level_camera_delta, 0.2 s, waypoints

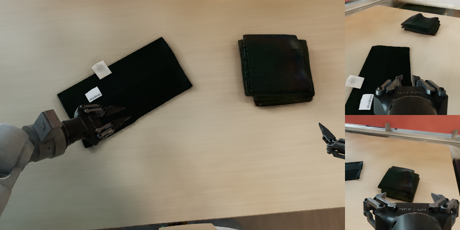R 348 837 237, -26 58 77, 95 -1 32, 102. L -113 961 276, 70 57 43, 53 0 -85, 24. Camera 1017, 0 96 27, 100 0 0

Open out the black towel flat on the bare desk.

L505507503500500500498
